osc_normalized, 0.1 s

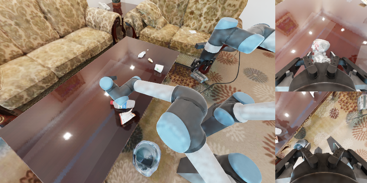R 330 -215 811, 0 0 -100, -69 -73 -1, 85. L 854 92 582, 29 -40 -87, -81 -58 0, 68. Camera 408 473 1297, 30 -52 -80, -86 -51 1

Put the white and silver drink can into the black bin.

[0.000, 0.000, 0.000, 0.000, 0.000, 0.000, -1.00, -0.100, 0.060, 0.080, 0.000, 0.000, 0.000, -0.60]
